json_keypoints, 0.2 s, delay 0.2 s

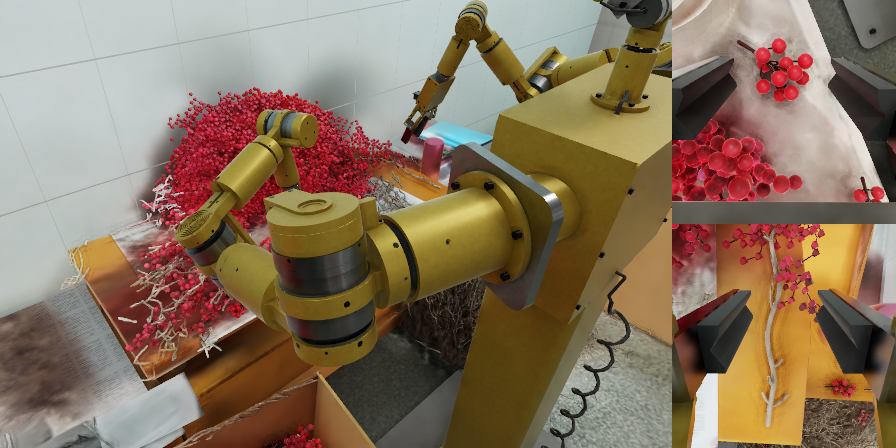R 592 -365 131, 38 0 -93, 8 -100 3, 45. L 423 156 21, -9 -19 -98, -89 46 0, 64. Camera -253 667 767, 61 -52 -60, -65 -76 0
{"right": {"points": [546.9, -365.1, 241.9, 589.8, -332.2, 129.9, 594.8, -397.4, 131.8]}, "left": {"points": [434.3, 178.4, 138.2, 385.9, 175.6, 20.6, 460.7, 136.7, 21.0]}}

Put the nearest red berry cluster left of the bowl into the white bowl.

{"right": {"points": [546.9, -365.0, 242.1, 589.9, -331.8, 130.1, 594.9, -397.4, 131.9]}, "left": {"points": [434.0, 178.6, 138.4, 403.8, 166.4, 20.9, 442.3, 146.3, 21.1]}}
